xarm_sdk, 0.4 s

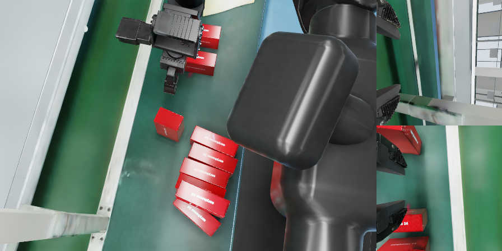R 289 -192 101, 6 -1 -100, -7 -100 0, 49. L 374 339 279, 93 -24 -27, -25 -97 2, 82. Camera 183 174 994, 5 -26 -96, -98 -19 0
right.set_servo_cartesian([289.0, -192.3, 101.2, 179.9, -3.6, -3.8])
right.set_gripper_position(501)
left.set_servo_cartesian([373.6, 339.2, 279.0, 175.8, -74.3, -10.2])
left.set_gripper_position(850)

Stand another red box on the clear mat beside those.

right.set_servo_cartesian([287.6, -162.4, 155.1, 180.4, 0.8, -7.6])
right.set_gripper_position(592)
